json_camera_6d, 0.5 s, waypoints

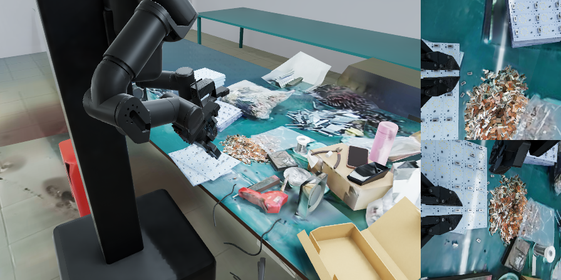R 24 59 1197, 39 49 78, 73 36 -59, 17. L 4 -13 1332, 14 76 64, 73 35 -58, 14. Camera 751, 0 -85 -52
{"right": {"position": [0.024, 0.059, 1.197], "rotation": [0.563, -0.799, 0.212, 0.726, 0.356, -0.589], "gripper": 0.017}, "left": {"position": [0.004, -0.013, 1.332], "rotation": [0.665, -0.545, 0.510, 0.734, 0.353, -0.580], "gripper": 0.014}}

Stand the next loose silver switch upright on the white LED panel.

{"right": {"position": [0.024, 0.060, 1.197], "rotation": [0.563, -0.799, 0.211, 0.726, 0.355, -0.589], "gripper": 0.017}, "left": {"position": [0.019, -0.014, 1.351], "rotation": [0.629, -0.567, 0.532, 0.767, 0.339, -0.545], "gripper": 0.014}}
